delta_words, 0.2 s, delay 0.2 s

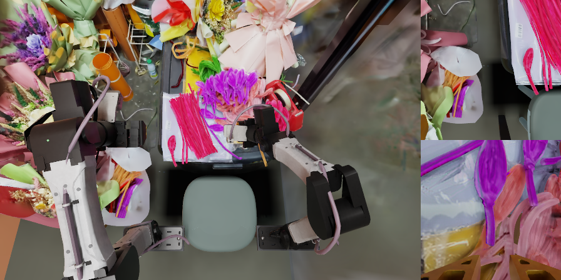R 114 801 338, -43 78 46, 1 -51 86, 18. L -235 558 231, 0 90 43, 100 0 0, 94. Camera 869, 1 94 35, 100 -1 0

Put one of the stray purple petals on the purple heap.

R left 9 down 11 away 4 ccw 6 close 1
